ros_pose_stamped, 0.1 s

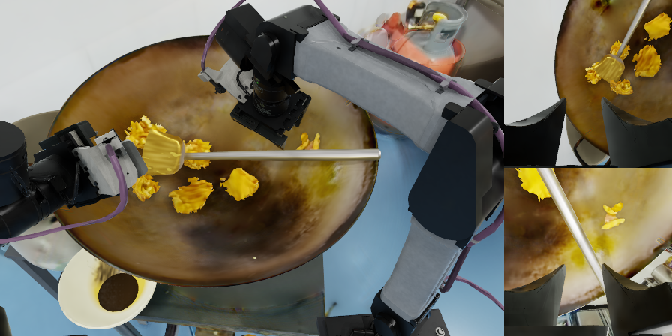R 316 -156 958, 41 -8 -91, 72 -59 38, 50. L 222 136 1028, 82 -49 -29, -50 -40 -77, 47. Camera -142 -40 1418, 63 -8 -77, -8 -100 4
right_pose: {position: {x: 0.3163, y: -0.1556, z: 0.9581}, orientation: {x: 0.874, y: 0.435, z: 0.173, w: 0.129}}
right_gripper: {position: 0.0499}
left_pose: {position: {x: 0.2218, y: 0.1356, z: 1.0279}, orientation: {x: -0.598, y: 0.537, z: -0.583, w: 0.118}}
left_gripper: {position: 0.0474}

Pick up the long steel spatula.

right_pose: {position: {x: 0.3279, y: -0.1304, z: 0.9455}, orientation: {x: 0.834, y: 0.502, z: 0.164, w: 0.160}}
right_gripper: {position: 0.0502}
left_pose: {position: {x: 0.2168, y: 0.1129, z: 1.0193}, orientation: {x: -0.501, y: 0.610, z: -0.595, w: 0.152}}
left_gripper: {position: 0.0468}
